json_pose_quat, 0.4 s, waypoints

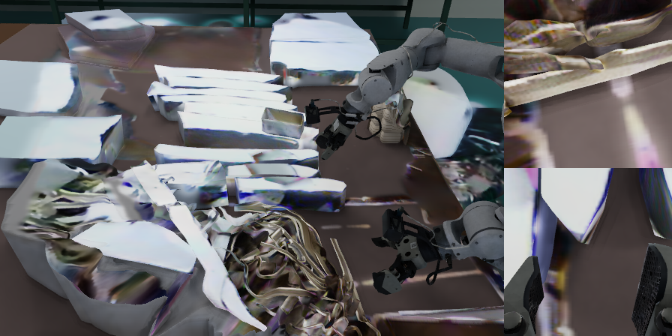R 546 -163 148, 48 1 -88, 2 -100 0, 56. L 464 248 113, 82 -12 -56, -12 -99 2, 121. Camera 695 974 864, 4 -82 -57, -100 -5 0
{"right": {"position": [0.546, -0.163, 0.148], "rotation": [0.005, -0.968, -0.011, -0.249], "gripper": 0.056}, "left": {"position": [0.464, 0.248, 0.113], "rotation": [0.039, 0.882, -0.050, 0.466], "gripper": 0.121}}

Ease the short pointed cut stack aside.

{"right": {"position": [0.546, -0.166, 0.067], "rotation": [0.004, -0.974, -0.011, -0.228], "gripper": 0.048}}
